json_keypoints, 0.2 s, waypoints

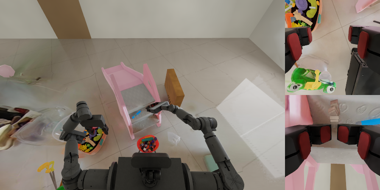R 750 -37 414, 54 36 -76, -56 83 -1, 3. L 384 441 520, 1 2 -100, 1 -100 -2, 106. Camera -65 25 1623, 63 2 -77, 2 -100 -1
{"right": {"points": [684.5, -80.1, 505.0, 755.9, -46.3, 413.9, 743.3, -27.6, 413.8]}, "left": {"points": [383.3, 438.8, 640.3, 384.9, 377.6, 519.4, 384.0, 503.6, 521.3]}}

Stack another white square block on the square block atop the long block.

{"right": {"points": [683.9, -79.9, 496.8, 754.7, -45.3, 405.6, 743.3, -28.4, 405.5]}, "left": {"points": [383.3, 438.7, 640.5, 385.1, 377.5, 519.6, 384.1, 503.5, 521.4]}}
